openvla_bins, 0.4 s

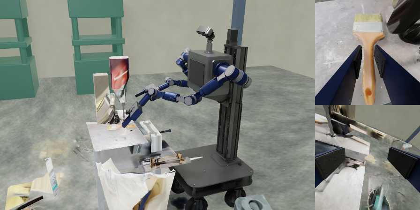R -153 -51 2279, -88 44 -17, -42 -57 71, 86. L -233 138 1932, -64 75 18, -13 -34 93, 24. Camera 993, 0 -94 -34

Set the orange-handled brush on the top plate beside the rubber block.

128 128 128 128 128 128 255 127 133 132 128 125 127 0
